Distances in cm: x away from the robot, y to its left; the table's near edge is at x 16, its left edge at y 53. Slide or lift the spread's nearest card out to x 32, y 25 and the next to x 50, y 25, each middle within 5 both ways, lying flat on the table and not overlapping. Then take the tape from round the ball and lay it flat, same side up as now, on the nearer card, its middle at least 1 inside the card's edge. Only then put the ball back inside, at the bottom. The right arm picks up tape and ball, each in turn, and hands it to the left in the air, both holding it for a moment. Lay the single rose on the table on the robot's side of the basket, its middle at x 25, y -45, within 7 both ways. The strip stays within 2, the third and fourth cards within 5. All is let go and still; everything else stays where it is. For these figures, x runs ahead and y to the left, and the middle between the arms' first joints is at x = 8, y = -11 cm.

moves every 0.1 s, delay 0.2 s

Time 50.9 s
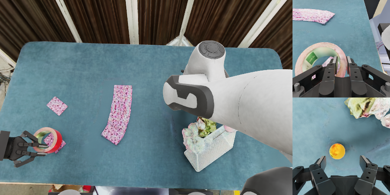C569 R542688325500600501460501408068e549548239 L401693267571571499499500400018e409546230

R505514512
R505514511
R505513511
R504513509
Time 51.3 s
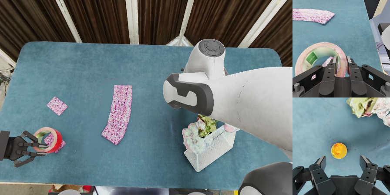C569 R542689327500600501460501408068e549548240 L401692267571571499499500400018e409546230

R503512506
R501509503
R500504500
hold
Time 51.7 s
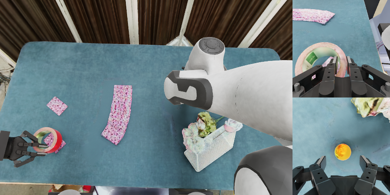C569 R544691329500600500460500409068e549550244 L401692267571571499499500400018e409546230

R500496498
R500495498
R500495498
R500495498
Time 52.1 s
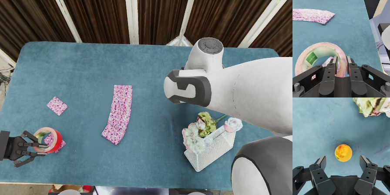C569 R544693329500600499461499408068e549551246 L401692267571571499499500400018e409546230

R500495498
R500495498
R500496498
R500497497
R500499496
R500500495
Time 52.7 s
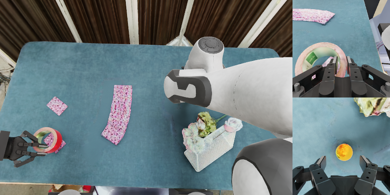C569 R544692330500600500461500408068e549550245 L401692267571571499499500400018e409546230

R500501495
R500501496
hold
hold
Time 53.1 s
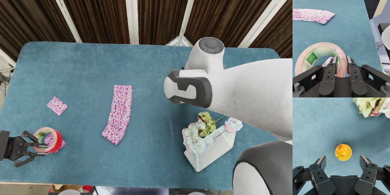C569 R544692329500600499461499408068e549550245 L401692267571571499499500400018e409546230

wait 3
R499512502 L500509500
R498524502 L500517500
R498532503 L500523500
R498540504 L500528500
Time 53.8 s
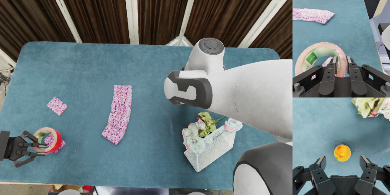C569 R544692329500600499461499408068e549550245 L401693267571571500499501400018e409547230

R498542505 L500525499
R498541506 L499519499498502499490
R499532507 L497513501
R499522508 L496509504
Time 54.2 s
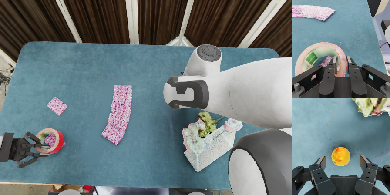C569 R543699327499600500461499408068e549552249 L402697266570571501500501400018e407548234

R499514510 L495507506
R499510511 L495507506
R499509511 L496507504
R499510511 L497506502
